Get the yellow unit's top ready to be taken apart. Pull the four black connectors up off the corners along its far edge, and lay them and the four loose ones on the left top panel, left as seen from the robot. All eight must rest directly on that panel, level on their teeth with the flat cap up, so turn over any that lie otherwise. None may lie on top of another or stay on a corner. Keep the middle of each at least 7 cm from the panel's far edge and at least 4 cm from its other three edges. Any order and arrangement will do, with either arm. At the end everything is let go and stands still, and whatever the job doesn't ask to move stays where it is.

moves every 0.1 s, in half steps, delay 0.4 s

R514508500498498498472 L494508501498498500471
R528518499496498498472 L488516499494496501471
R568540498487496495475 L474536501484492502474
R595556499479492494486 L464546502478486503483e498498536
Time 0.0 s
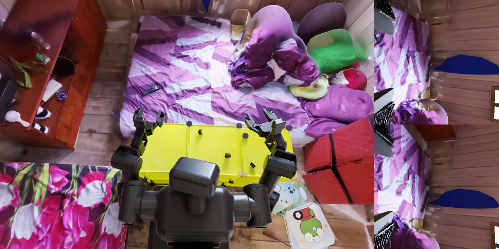C568 R589735370474524593596501527082e590762248 L453737370514527595599499485083e435765250

R625570499471490489500 L450560504468478502494e484488566
R631576497466488488500 L442574503458476501500
R634578496464488486500 L434578504450472500500
R634580496464486484500 L426588501441466497500e425454583
R632582496462484482500 L417598498431460494500e346414556
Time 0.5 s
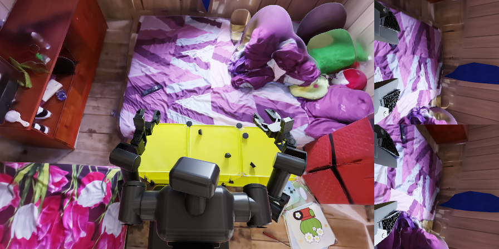C568 R600741370470532590595501532055e599758247 L449743370508537593600499491057e435765254

R632584496462486482500 L409610495422458491500e296368546
R632582494464486482500 L399628484420456489500e320358541
R630584493466488482500 L403626481431458492500e388382541
R618586494472490483500 L439594491455474495500
R602586496476492487500 L472568499471484493500
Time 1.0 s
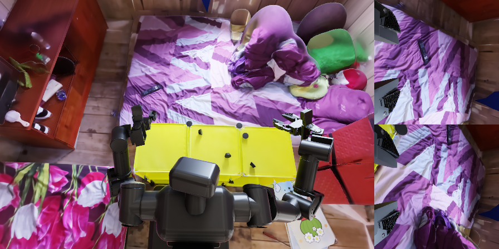C568 R635761369465564568589499546055e625734252 L438760372493567574599496514056e420756268

R560568497485496494500 L488546499483490494500
R524544501492498499500 L498530500491494495500e485474510
R508522499 L500514500e480474504
R502506500 L492504497
hold
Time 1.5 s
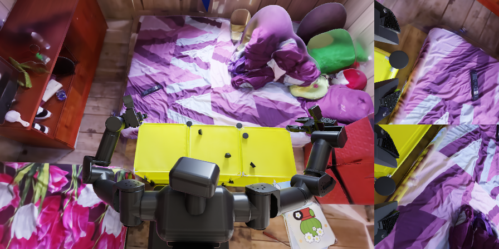C568 R663782368470583546583499556055e630719271 L422784370485593534592500540056e399736277

hold
hold
R500510496 L498512500
R497518492 L496522500
R499534488 L496540498
